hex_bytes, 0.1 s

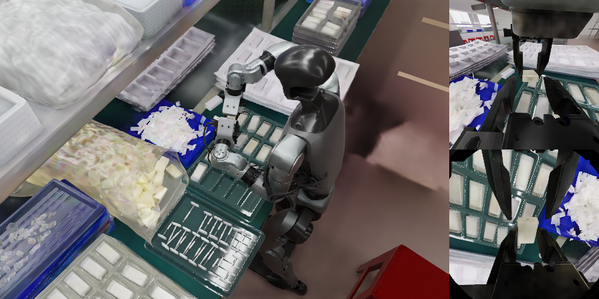R 24 948 858, -7 99 -14, -98 -4 20, 28. L 18 938 823, 20 11 97, 98 3 -20, 44. Camera 1070, 0 80 60, 100 0 0

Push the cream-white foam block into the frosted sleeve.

800800800800800800FFF7FB8098147FD7F080475E
